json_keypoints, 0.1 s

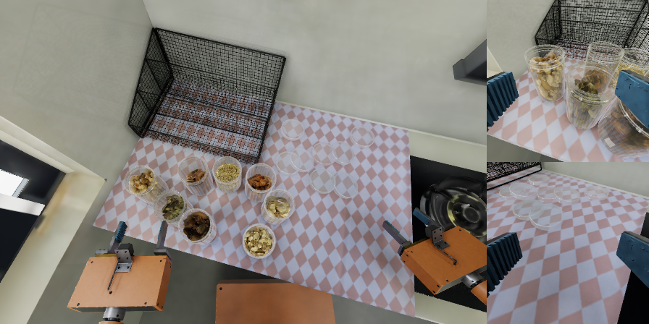R 488 -276 97, 81 28 -52, 33 -94 1, 88. L 469 388 166, 93 -1 -36, 0 -100 3, 88. Camera 406 163 704, 39 -2 -92, -2 -100 1
{"right": {"points": [390.7, -309.7, 158.9, 469.7, -225.3, 96.0, 505.6, -327.1, 97.3]}, "left": {"points": [356.9, 389.1, 209.0, 469.2, 334.2, 167.8, 468.9, 442.2, 164.8]}}

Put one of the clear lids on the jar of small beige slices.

{"right": {"points": [437.6, -284.7, 148.2, 507.1, -190.8, 87.7, 549.9, -289.6, 79.9]}, "left": {"points": [356.7, 389.1, 208.7, 469.1, 334.2, 167.7, 468.7, 442.2, 164.5]}}
